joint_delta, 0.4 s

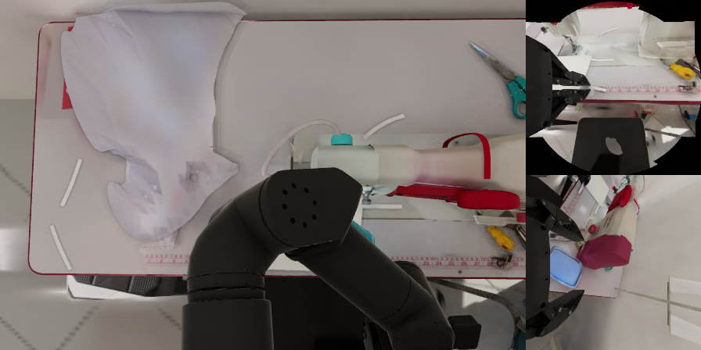R joints 50 -15 -60 -138 -24 38 57, 262 -441 204, 74 32 -59, 38 -92 -2, 108. L joints -77 3 -126 -122 122 47 86, 180 2 33, 41 -3 -91, -91 0 -41, 9. Camera 301 194 850, 7 3 -100, 1 -100 -3

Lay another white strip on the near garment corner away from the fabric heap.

L508498493510485500493491
